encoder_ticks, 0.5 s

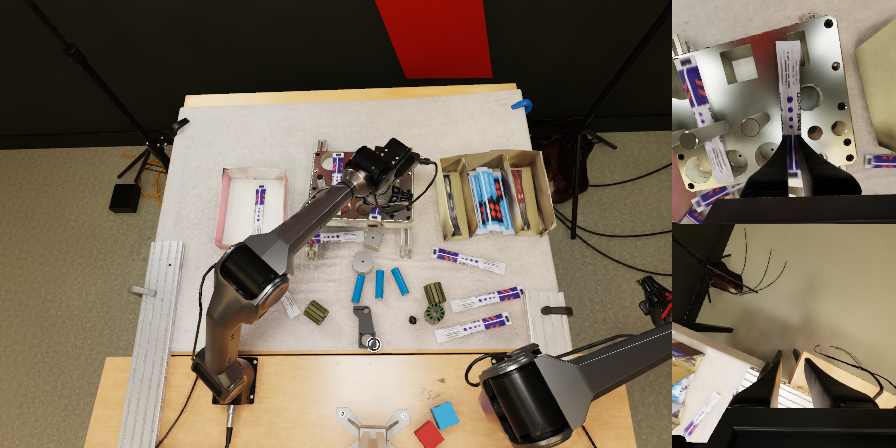R joints -68 59 -48 65 0 -1, 90 -506 163, 12 -29 -95, -92 -40 0, 28. L joints -41 120 -101 64 -7 -28, 379 -26 82, 23 -4 -97, -24 -97 -2, 8. Camera -38 -1 955, 38 8 -92, 0 -100 -8
1274,2717,1504,2790,2048,2032,28,1587,3418,903,2778,1972,1730,8

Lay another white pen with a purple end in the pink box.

1274,2717,1504,2790,2048,2032,29,1588,3409,776,2915,1974,1734,0
